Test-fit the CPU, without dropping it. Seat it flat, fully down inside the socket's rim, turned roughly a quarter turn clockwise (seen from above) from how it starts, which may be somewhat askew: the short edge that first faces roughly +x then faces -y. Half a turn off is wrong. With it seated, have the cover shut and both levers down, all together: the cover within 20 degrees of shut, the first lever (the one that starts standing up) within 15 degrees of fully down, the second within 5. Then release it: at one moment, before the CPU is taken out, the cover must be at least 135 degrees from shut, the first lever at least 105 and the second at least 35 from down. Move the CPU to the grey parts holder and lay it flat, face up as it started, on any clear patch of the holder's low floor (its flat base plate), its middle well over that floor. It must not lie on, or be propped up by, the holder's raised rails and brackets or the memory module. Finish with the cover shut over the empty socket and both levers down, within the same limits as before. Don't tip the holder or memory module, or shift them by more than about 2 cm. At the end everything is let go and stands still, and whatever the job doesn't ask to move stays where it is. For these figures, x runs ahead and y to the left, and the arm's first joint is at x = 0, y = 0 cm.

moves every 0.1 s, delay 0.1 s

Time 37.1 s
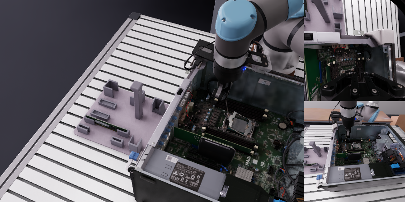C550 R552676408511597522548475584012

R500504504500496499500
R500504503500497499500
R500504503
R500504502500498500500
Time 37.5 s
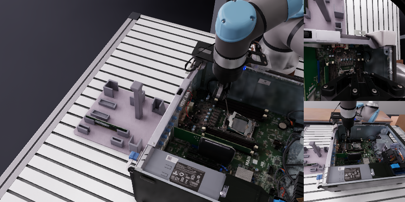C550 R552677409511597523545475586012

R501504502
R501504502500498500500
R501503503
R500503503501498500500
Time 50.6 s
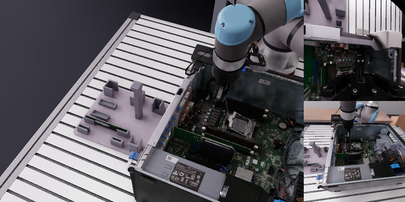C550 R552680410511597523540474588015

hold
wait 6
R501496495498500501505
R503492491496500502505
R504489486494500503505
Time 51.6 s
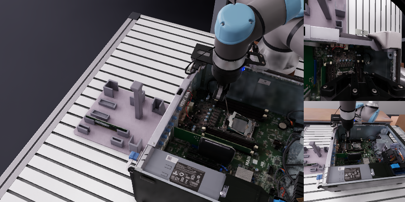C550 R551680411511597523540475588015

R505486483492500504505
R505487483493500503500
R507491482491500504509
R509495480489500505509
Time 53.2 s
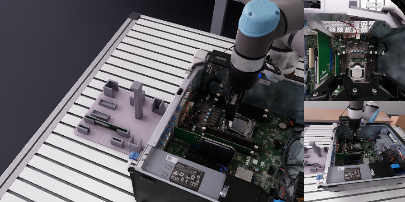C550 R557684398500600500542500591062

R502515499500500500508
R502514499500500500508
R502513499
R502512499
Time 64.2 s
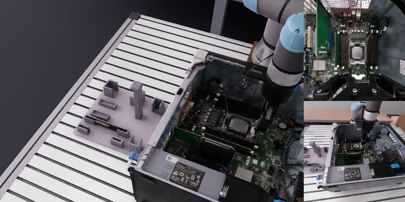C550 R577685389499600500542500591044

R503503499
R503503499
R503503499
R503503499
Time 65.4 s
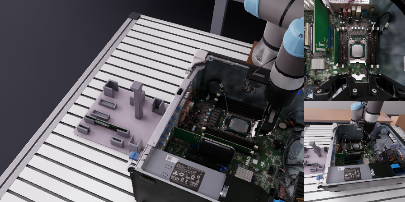C550 R579687388499600500542500591044

hold
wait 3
R494499501500500500493
R488498503500500500493
R482498504500500500493
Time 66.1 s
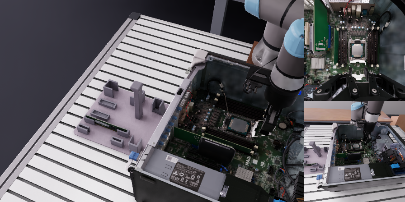C550 R579687388500600500541500591044

R477497505
R476497505
R475496506
R477497505
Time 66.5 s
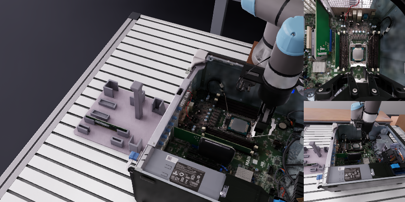C550 R574687389499600500541500591037

R477499503500501499483
R477501500500501499483
R476503498499501499483
R476505497
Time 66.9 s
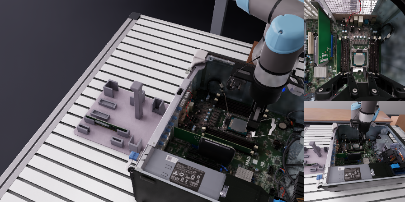C550 R569686390500600501542500591031

R476505496499500500494
R478505496
R482504497
R485505498500500500490
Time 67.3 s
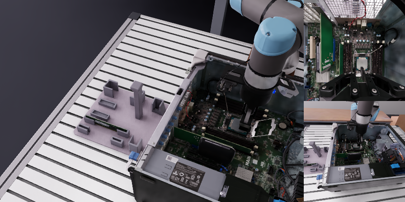C550 R564688389500600500542500591020

R487507499500500500490
R488508499500501500490
R488508500
R489508500
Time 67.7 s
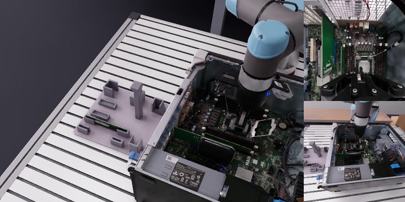C550 R561689388500600500541500591011

R490507500
R490507500
R491506500
R492506500
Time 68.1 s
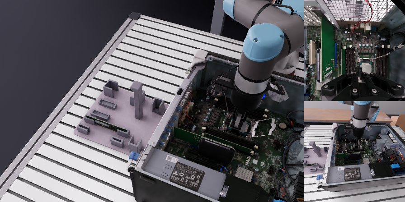C550 R559691388500600500542500591010

R493505500
R493505500
R494504500
R494504501
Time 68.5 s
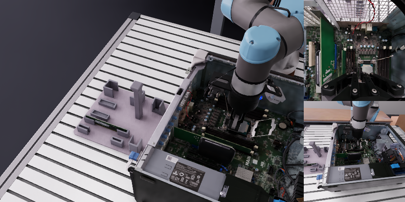C550 R558693388500600500542500591010

R495503501
R495503501
R495503501
R495503500
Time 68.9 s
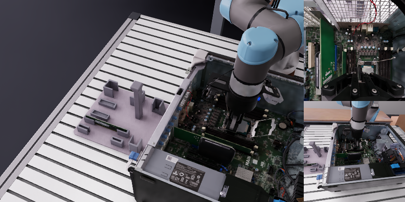C550 R557693388500600500542500591010

R496503500
R496503500
R496503500
R497503501
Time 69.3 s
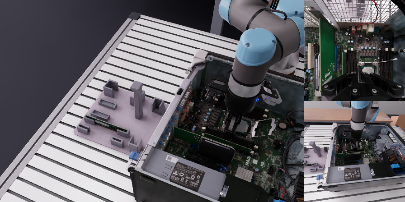C550 R556694388500600500542500591010

R497504501
R498504501
R498503501
R499502501
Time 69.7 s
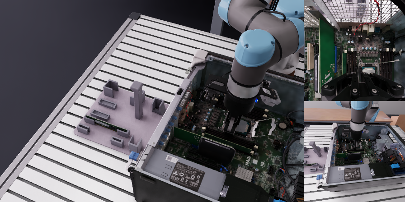C550 R556695388500600500542500591010

R499501501
hold
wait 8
R500500500500499500490
R500500500500500500490
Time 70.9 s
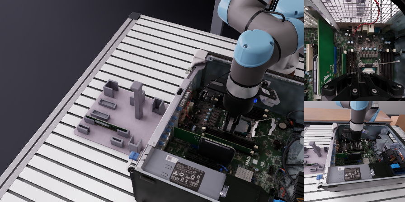C550 R555695388500600500542500591010

R500500500500500500490
hold
hold
hold
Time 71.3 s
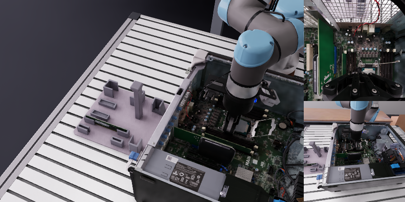C550 R555695388500600500542500591003

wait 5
R500496500503500508497
R501492499507500515497
R501488499510499522497
R502485499512499526497
R503484498512499528497
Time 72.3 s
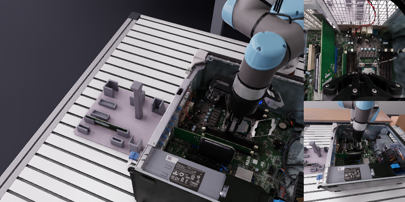C550 R555694388491599505542500591003

R504483498513499529497
R506483497512499527497
R507483497510500524497
R509483496507500517497
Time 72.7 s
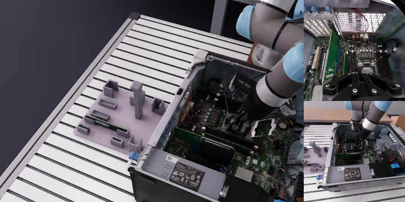C550 R556690388469594515542500591003

R510483495505500511497
R508487496503499506497
R506491497502499503497
R504495498
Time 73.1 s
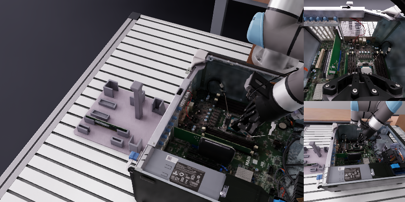C550 R558687387458589520543500590003

R503497499
R502498499
R501499499
R501499499
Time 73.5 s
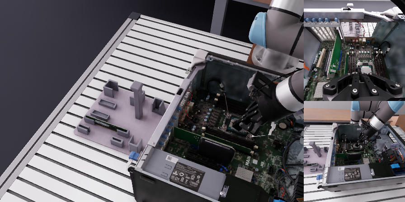C550 R558686387458588520542500591003

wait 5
R501499500500500500514
R501499500500500500509
R501499500500500500509
R501500500500500500509
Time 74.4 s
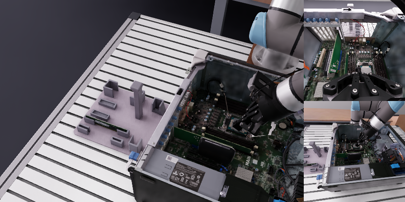C550 R559686387457588520542500591007

hold
hold
hold
hold
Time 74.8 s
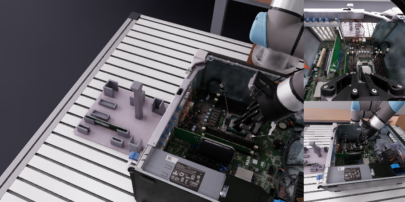C550 R559686387457588520542500591012

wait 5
R500494501498503499500
R501489503497507498500
R501486504496509498500
R501487504494515497505
R501491504493520496505
R502494505491524495508
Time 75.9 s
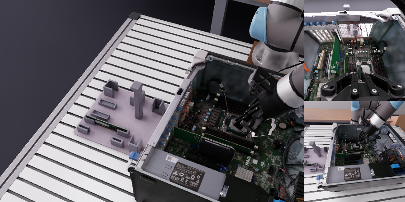C550 R559683387460590520548502588012

R502497505490527494507
R502499506489529494507
R502500506489530493506
R502501506489530493507
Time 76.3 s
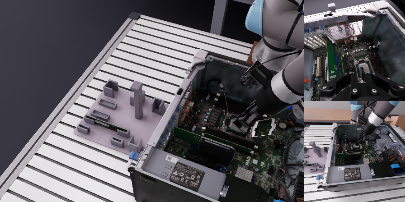C550 R560683389469593520566506575019

R503501507489530493506
R503501507489530493507
R503501506489531493506
R503502506489531493506
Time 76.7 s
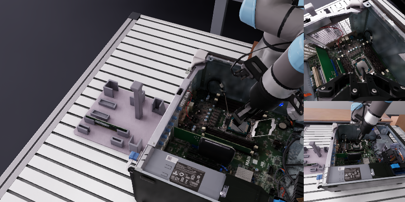C550 R561683390479596518582508556025

R503502506489531493506
R503502506489531493507
R503502506489530494506
R502503506489530494508
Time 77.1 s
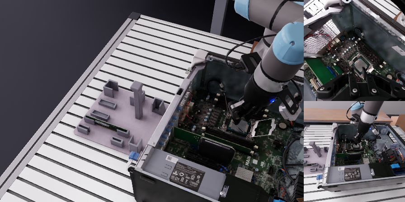C550 R561683391488598513594507533030

R502503505489530494506
R502503505489530493507
R502504505489531493506
R502507506491531495506
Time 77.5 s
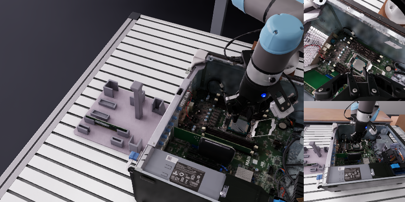C550 R562684392496600506600504508037

R503510507494531497505
R502509506497524499500
R502510505498523499500
R501511504499521500500
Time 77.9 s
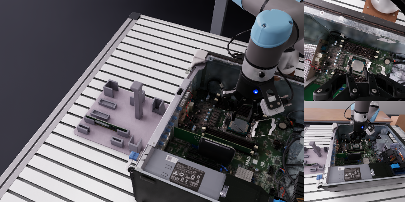C550 R563686394500600501599500484042

R501512503499520500500
R500510502500516500500
R500510502500513500500
R500509502500510500500
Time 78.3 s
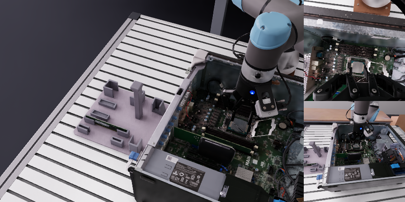C550 R563689394500600500595500468042

R500509502500509500500
R500509502500508500500
R500509501500507500500
R500508501500505500500
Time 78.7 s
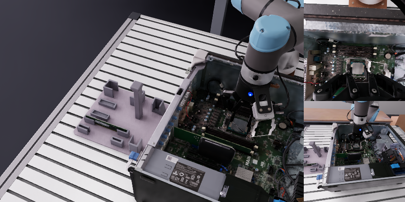C550 R563691394500600500592500461042

R499507501500503500500
R499507501
R499506501
R499506501
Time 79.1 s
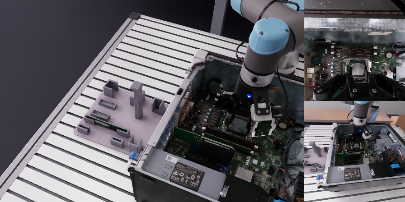C550 R563693394500600500591500459042

R500505501
R500505501
R500504501
R500504501
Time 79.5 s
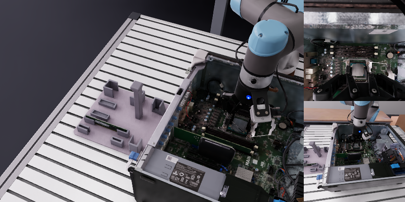C550 R563694395500600500591500459042

R500504500
R499504500
R499504500
R500504501
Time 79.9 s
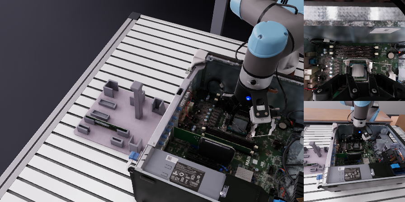C550 R563695394500600500591500458042

R500504501
R500504501
R500503501
R500503501
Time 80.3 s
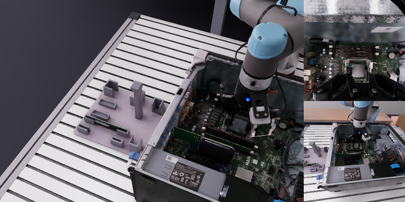C550 R563696394500600500591500458042

R500502501
hold
hold
hold
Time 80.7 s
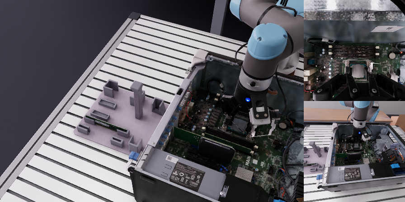C550 R563696395500600500591500458042

hold
R499500500500500499486
R500500500500500499486
R500500500500500499486
hold
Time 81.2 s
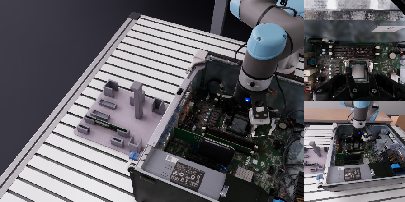C550 R563696395500600500591500458041

R502497501500500500489
R501498501500500500489
R501498501500500500489
R500498501
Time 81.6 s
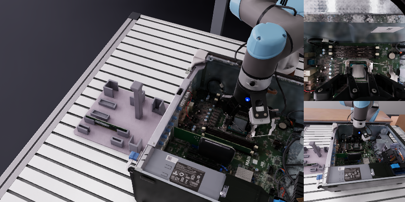C550 R563696395500600500591500458039

hold
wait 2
R500493500
R500487500
R500482499
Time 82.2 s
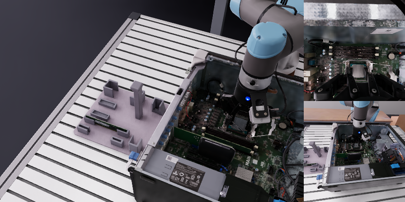C550 R564695395500600500591500458039

R499484499
R500488499
R500492499
R500496499
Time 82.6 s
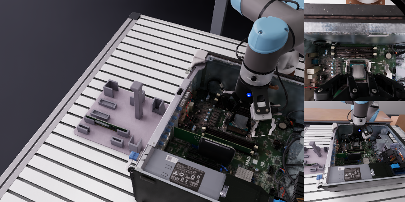C550 R563692395500600500591500458039

R500498499
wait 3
R498492499
R495475499
R492452500
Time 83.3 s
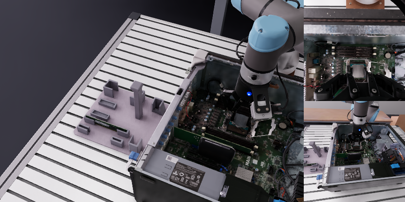C550 R563691395500600500591500458039

R492431503
R495421506
R498428508
R500448507
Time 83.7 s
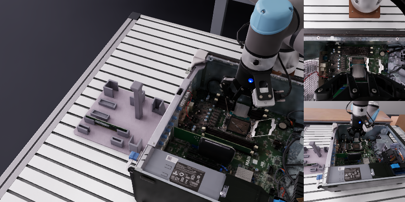C550 R561677395500600500591500458039

R501467505
R501483504
R500492502
R500496501
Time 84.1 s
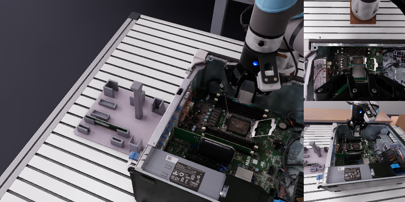C550 R562667396500600500591500458039

hold
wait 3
R491496498
R469486491500499500490
R437474483500497500490
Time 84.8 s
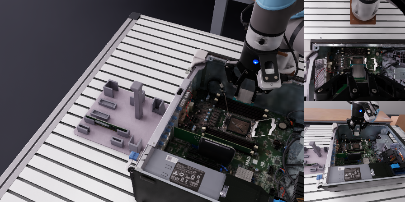C550 R561666396500600500591500458039

R400463476501496500490
R368458474501494500490
R388467479500495500490
R375471484500495500490
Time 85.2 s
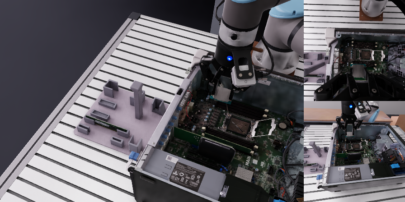C550 R541658391500600500592500461039

R372477490500495500490
R398484494500496500490
R402488498500496500490
R423494500500497499490
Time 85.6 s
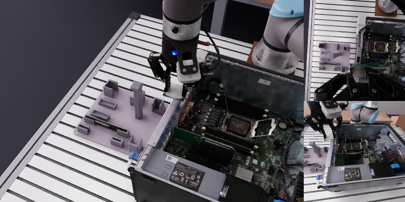C550 R512651388500600500594500465039

R445497501
R465499501
R481500501
R491501500
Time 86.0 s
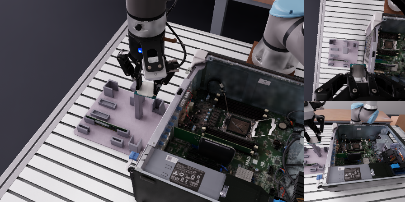C550 R498650388500600500594500467039

R496501500
hold
hold
hold
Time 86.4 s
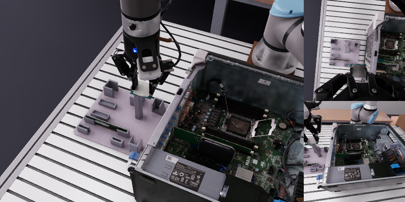C550 R496650388501600500594500467039

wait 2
R493509499
R472530498500502500490
R444561498500503501490
R420592499500505501490
R430580500500505501490
R426596504500505500490
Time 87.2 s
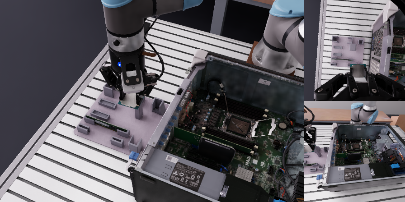C550 R485662388500600500594500465039

R432598507500505500490
R443588508500505500490
R459566506500504500490
R475542504
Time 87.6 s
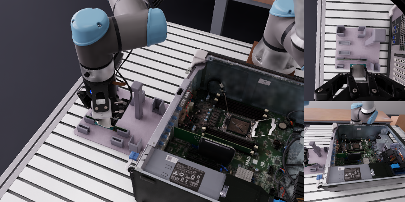C550 R469684389501600500592499461039

R486523502
R493511501
R496505501
R497502500
